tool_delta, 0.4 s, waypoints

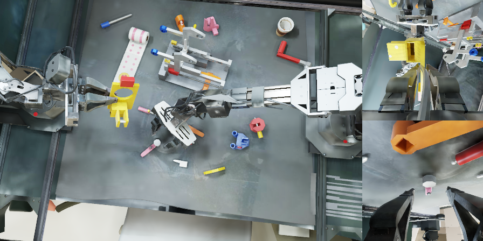R -62 883 104, -43 84 -33, 64 3 -77, 46. L -163 666 183, 93 36 6, -17 30 94, 7. Camera 919, 1 98 19, 100 -1 0

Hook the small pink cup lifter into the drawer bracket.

R503500501500500500501 L505499503499501502493
